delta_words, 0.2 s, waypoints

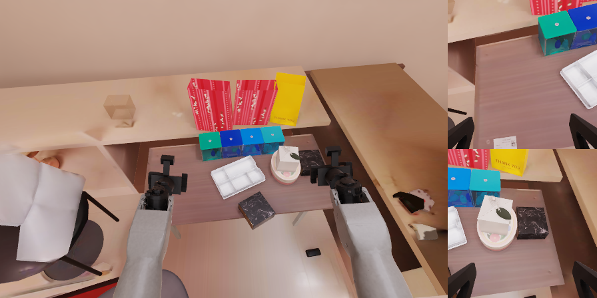R 366 711 443, 11 59 80, 99 -17 -2, 89. L -218 736 426, -5 64 77, 99 12 -4, 89. Base. Camera 1103, -2 80 60, 100 2 0

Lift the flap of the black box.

R right 0 close 1 B519505500
